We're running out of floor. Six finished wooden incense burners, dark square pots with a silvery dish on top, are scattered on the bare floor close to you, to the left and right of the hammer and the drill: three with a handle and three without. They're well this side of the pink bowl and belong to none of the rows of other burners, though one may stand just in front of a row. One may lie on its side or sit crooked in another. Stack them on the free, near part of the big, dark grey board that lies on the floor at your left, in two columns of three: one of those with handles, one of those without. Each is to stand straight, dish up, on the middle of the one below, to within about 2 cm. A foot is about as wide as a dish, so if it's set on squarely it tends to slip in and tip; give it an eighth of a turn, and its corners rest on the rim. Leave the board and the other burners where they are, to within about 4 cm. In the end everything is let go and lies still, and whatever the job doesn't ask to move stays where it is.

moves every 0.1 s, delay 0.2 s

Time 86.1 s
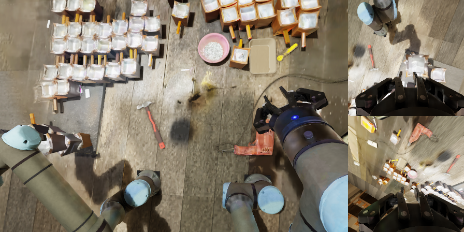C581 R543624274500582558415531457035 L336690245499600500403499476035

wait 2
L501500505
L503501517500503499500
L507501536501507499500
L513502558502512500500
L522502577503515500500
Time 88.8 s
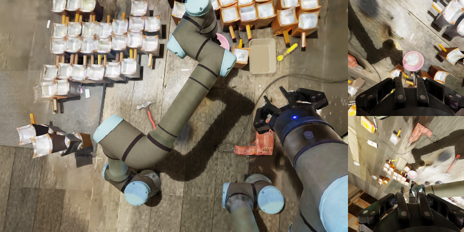C581 R543624274500582558415531457035 L518721354521597510454501589035

L627532445501519497500
L631534429501520497500
L617530435501518497500
L600529431501516497500
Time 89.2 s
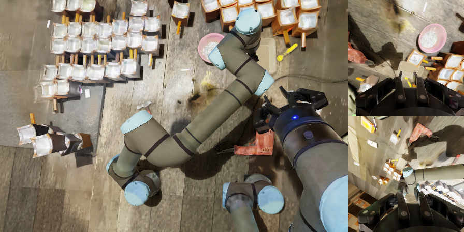C581 R543624274500582558415531457035 L575734332528596504480501598035

L598531421501517497500
L586527429500515497500
L569525433500513498500
L563524431500512498500
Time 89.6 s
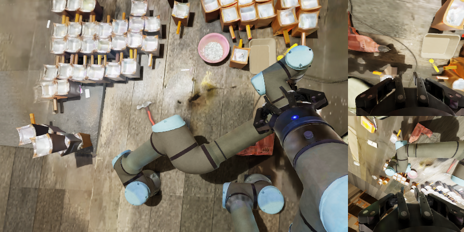C581 R543624274500582558415531457035 L611745304531595499502500600035

L576528414500515498500
L553521435500511498500
L530513461500506499500
L512507482
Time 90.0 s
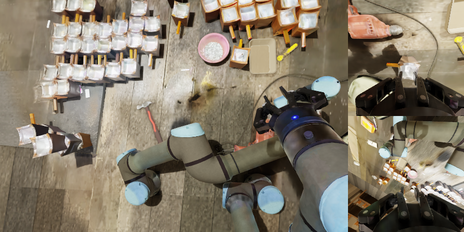C581 R543624274500582558415531457035 L632753279533594494516500599035

L503504496
hold
hold
hold
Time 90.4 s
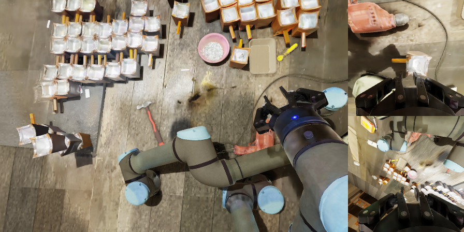C581 R543624274500582558415531457035 L635754275534594494518500598035

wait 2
L498507500
L497512500
L496515500
L498510501
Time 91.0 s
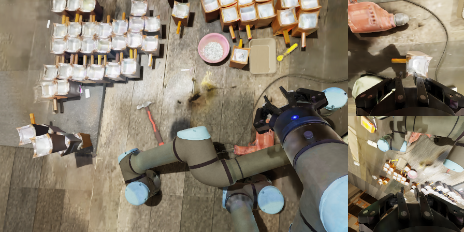C581 R543624274500582558415531457035 L635757275533594493518501598035

L498511501
L499512501
L500514500
L502513501
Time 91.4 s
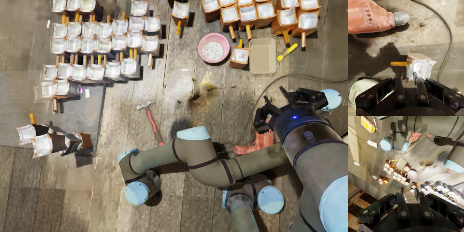C581 R543624274500582558415531457035 L634762274533594494518500598035

L502514500
L502515500
L501510500
L502508500
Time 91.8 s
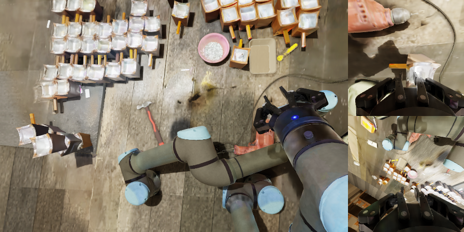C581 R543624274500582558415531457035 L635767275533594494518500598035

L501506500
L501505500500500500464
L500502500500500500465
L500501499500500500468
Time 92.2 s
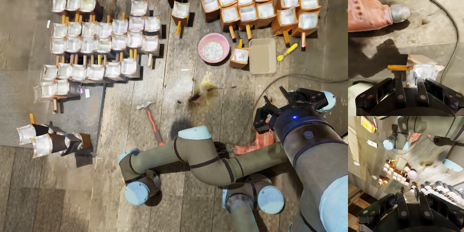C581 R543624274500582558415531457035 L635769275533594494518500598032

L500501499500500500485
L500501499500500500489
L500501499500500500489
L500501499500500500489
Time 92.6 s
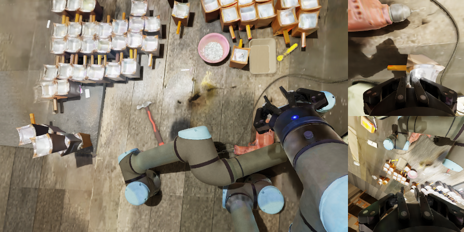C581 R543624274500582558415531457035 L635769275534594494518500598011

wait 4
L499495500
L499489500
L499483500
L501480500
L501478500
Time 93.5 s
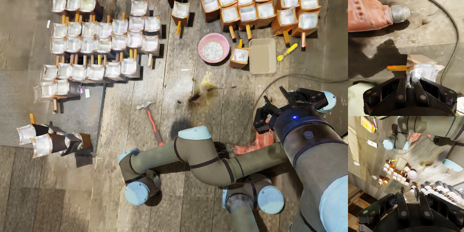C581 R543624274500582558415531457035 L635768275533594494518500598010

L501479500
L500485500
L500491500
L500495500
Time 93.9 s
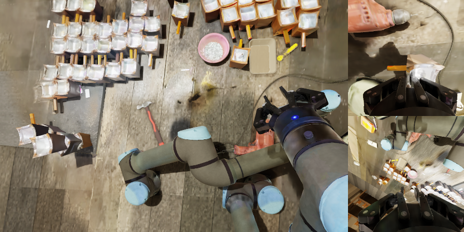C581 R543624274500582558415531457035 L635762275533594494518500598010

L501496500
L501496500
L501496500
L500498500
hold
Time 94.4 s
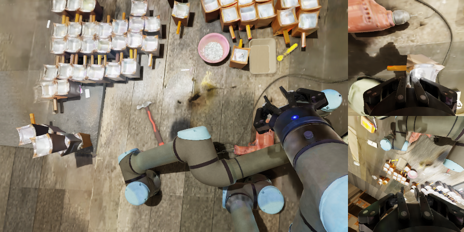C581 R543624274500582558415531457035 L635761275533594494518500598010

hold
hold
hold
L492478496
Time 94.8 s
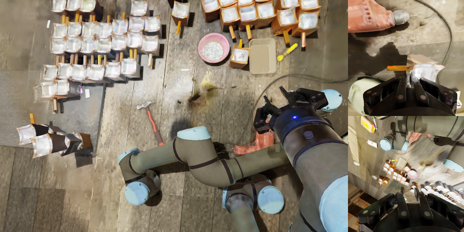C581 R543624274500582558415531457035 L635761275534594494518500598010

L473432486500501499490
L452392476
L452400476
L472447486
L492487496
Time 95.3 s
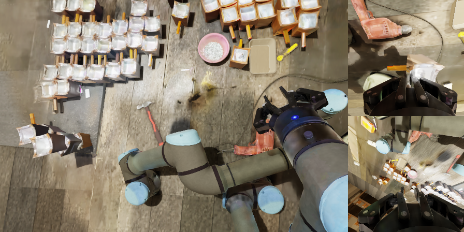C581 R543624274500582558415531457035 L622731268535594494519500598010

L500502500
hold
hold
hold
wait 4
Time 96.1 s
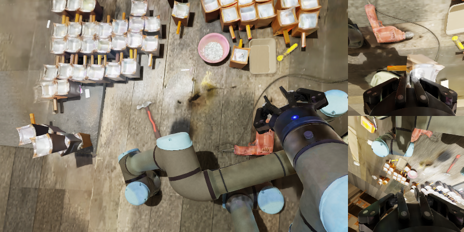C581 R543624274500582558415531457035 L620727267534594494519500598010

L497500505
L488498519500497500490
L474495540500492500490
L457491563500487500490
L440487582500482500490
L422485597500479501490
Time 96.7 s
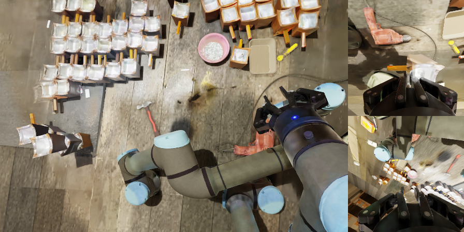C581 R543624274500582558415531457035 L613727279534594496511500599010

L402483606500475501490
L382481611500472501490
L418487572500480500490
L406486571500479500490
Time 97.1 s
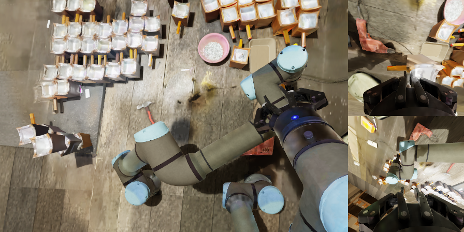C581 R543624274500582558415531457035 L576721321532594507477500597010

L381485577500474501490
L391487568500477501490
L382486560500476501490
L356484557500472500490
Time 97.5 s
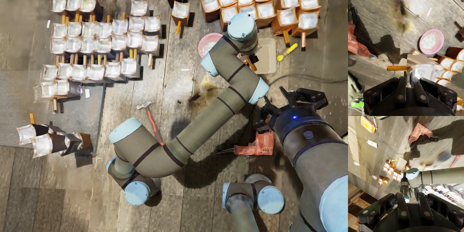C581 R543624274500582558415531457035 L540716345528595516451500587010

L370485551501475500490
L364485537501474500490
L342485529500470501490
L357486524500473501490
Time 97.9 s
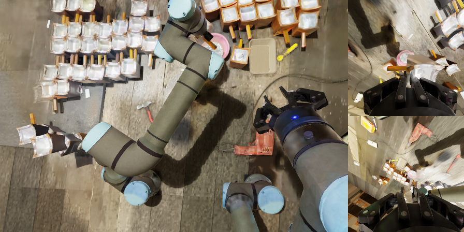C581 R543624274500582558415531457035 L492712363521595524426499567010

L357486507500473500490
L338486493500469500490
L354487493500472500490
L361487477500473501490
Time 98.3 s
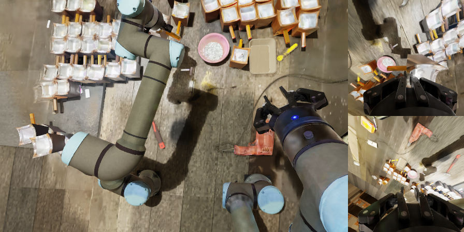C581 R543624274500582558415531457035 L441707368512595530408499539010

L349488460500470501490
L364489462500473501490
L376489450501473500490
L370489433501470500490
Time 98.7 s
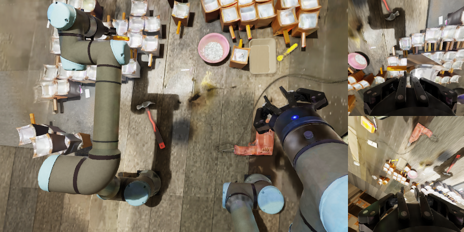C581 R543624274500582558415531457035 L387703357499595531400498503010

L383490439501474500490
L398490433501476501490
L397492418500473501490
L408493425500475501490
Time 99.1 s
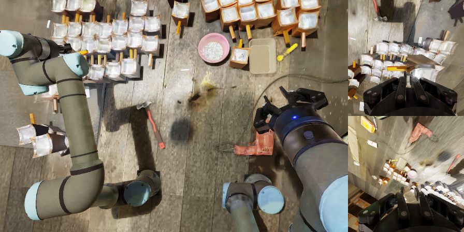C581 R543624274500582558415531457035 L351700339490595531403498475010

L423493424500478500490
L426494415501477500490
L435494423501479500490
L448494427501481501490
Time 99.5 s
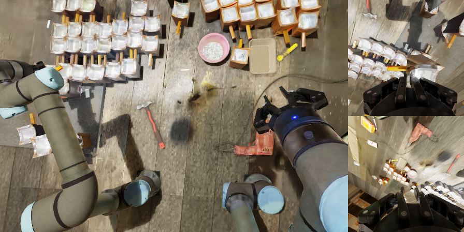C581 R543624274500582558415531457035 L315698308480595525417497444010

L452495424500481501490
L441494399500475501490
L457495414500479501490
L469496429500483501490
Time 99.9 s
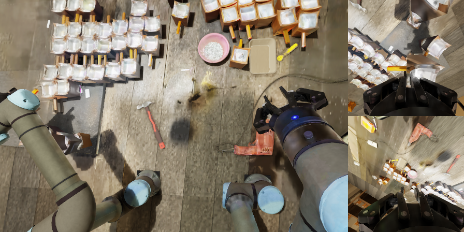C581 R543624274500582558415531457035 L295696279473594520434497425010

L480497448500488501490
L489498468501493500490
L496499485500497500490
L499500495
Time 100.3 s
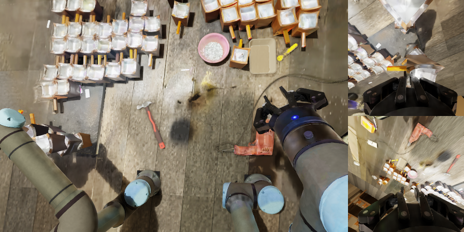C581 R543624274500582558415531457035 L286695258469594515448496414010

hold
hold
hold
L502505499
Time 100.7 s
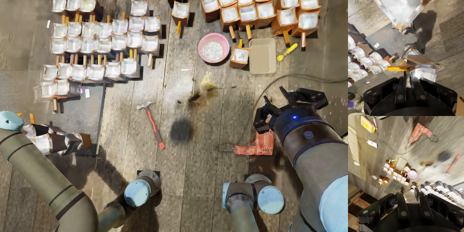C581 R543624274500582558415531457035 L286695257469594514449496414010

L504510499
L504515499
L502515500
L500512500
L500509500
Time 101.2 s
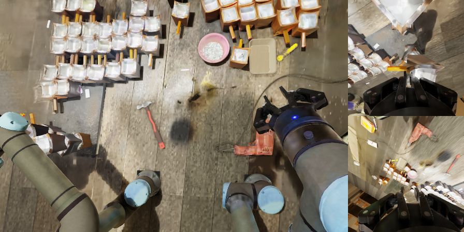C581 R543624274500582558415531457035 L287699257469594514449496414010

L500506500
L500505500
L500502500
L500502500
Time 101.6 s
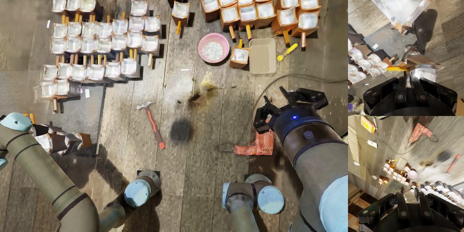C581 R543624274500582558415531457035 L287702257469594514449496414010

L500501500501500500525
L500501500501500500525
L501500499500500500525
L500500499500500500512
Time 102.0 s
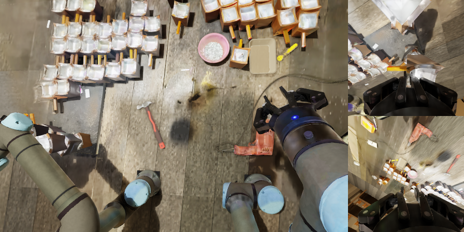C581 R543624274500582558415531457035 L287703257469594515449497414029

hold
hold
hold
hold
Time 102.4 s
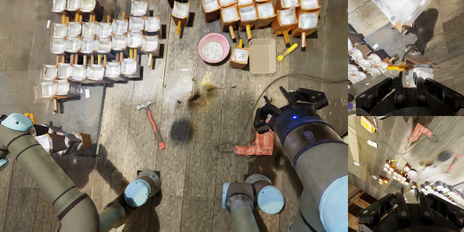C581 R543624274500582558415531457035 L287702257469594515449497414035

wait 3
L501494499
L502488499
L503483499
L503483499
L502483500
L501483501501500499500
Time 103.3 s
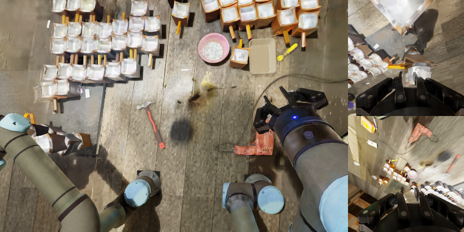C581 R543624274500582558415531457035 L288697256469594515449497414035

L499482502501500499540
L497484502502500499540
L495485503501500499540
L494486504501500499536
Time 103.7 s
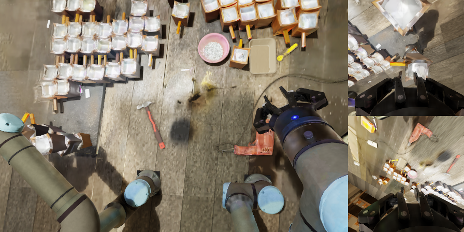C581 R543624274500582558415531457035 L288692257470594516449499414051

L496491503500500499523
L498496501500500500509
hold
hold
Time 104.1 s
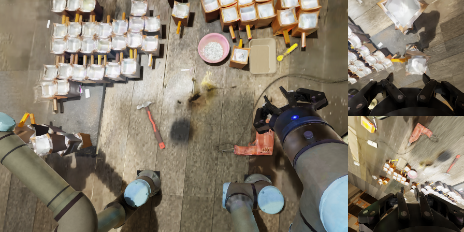C581 R543624274500582558415531457035 L286688258471594517449500414087

hold
L520494512
L565483533
L605474545501501500500
L598476535
L553488515
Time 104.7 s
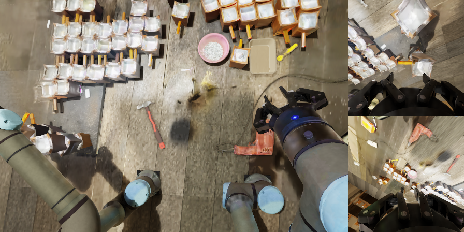C581 R543624274500582558415531457035 L305683267470594517449500414087

L515497503
hold
hold
hold
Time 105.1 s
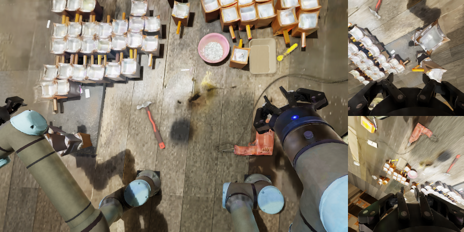C581 R543624274500582558415531457035 L318680270470594518448500415087

hold
hold
hold
hold
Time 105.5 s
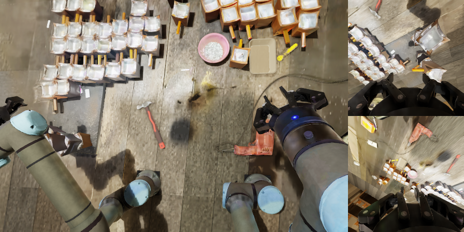C581 R543624274500582558415531457035 L318680270471594518448500415087

hold
hold
hold
hold
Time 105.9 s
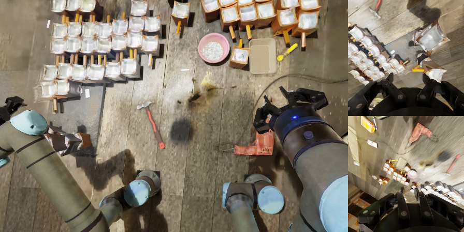C581 R543624274500582558415531457035 L318680270471594518448500415087

hold
hold
hold
hold
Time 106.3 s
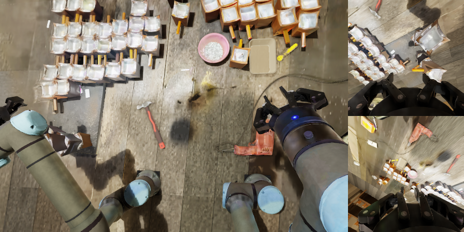C581 R543624274500582558415531457035 L319680270471594518448500415087

done
